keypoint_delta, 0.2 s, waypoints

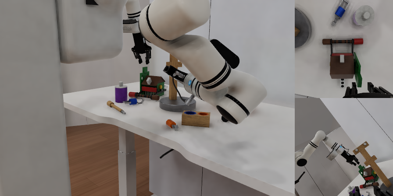R 77 122 800, -30 -2 96, 80 55 26, 36. L -16 122 1216, 18 94 30, -86 0 51, 31. Camera 282, 0 24 97, 100 0 0

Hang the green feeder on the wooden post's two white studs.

R500500500504502501496498499 L500501499503500498495500503
